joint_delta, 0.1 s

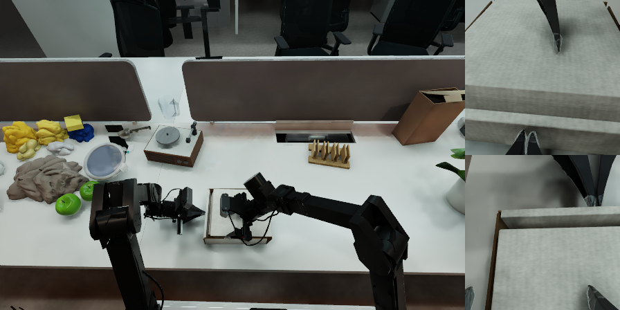R joints 44 120 82 -23 -33 -36, 284 108 70, -9 70 -71, 99 3 -10, 80. L joints 11 118 63 -44 67 102, 340 208 41, 11 -92 -38, -99 -12 0, 0. Camera -66 76 819, 66 3 -75, 2 -100 -2

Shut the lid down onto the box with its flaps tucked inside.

R502504498506512506499
